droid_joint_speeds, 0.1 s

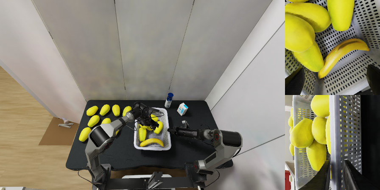R joints -8 95 -22 95 53 -79, 260 -166 104, 38 77 -52, -3 -55 -83, 14. L joints -46 105 -87 -9 66 -15, 256 -4 186, 0 -24 -97, -47 -86 21, 82. Camera -125 70 977, 64 -3 -76, -2 -100 3

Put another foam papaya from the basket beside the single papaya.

[0.00, 0.00, 0.00, 0.00, 0.00, 0.00, 0.95, 0.11, 0.08, -0.14, 0.01, 0.11, -0.62, 0.17]
